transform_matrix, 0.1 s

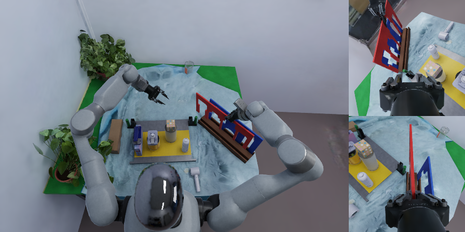R 563 -343 338, 44 27 -86, 71 -69 15, 8. L 635 21 390, 1 -66 -75, -67 55 -50, 37. Camera -132 -40 1397, 55 1 -84, 2 -100 1
right matrix: 0.547 0.711 0.442 0.563 0.674 -0.687 0.271 -0.343 0.496 0.150 -0.855 0.338; gripper: 0.008
left matrix: -0.745 -0.667 0.009 0.635 -0.505 0.555 -0.661 0.021 0.436 -0.497 -0.751 0.390; gripper: 0.037

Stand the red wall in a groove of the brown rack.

right matrix: 0.561 0.710 0.426 0.560 0.659 -0.694 0.288 -0.362 0.500 0.119 -0.858 0.326; gripper: 0.000
left matrix: -0.744 -0.668 0.010 0.635 -0.506 0.554 -0.661 0.021 0.436 -0.497 -0.750 0.390
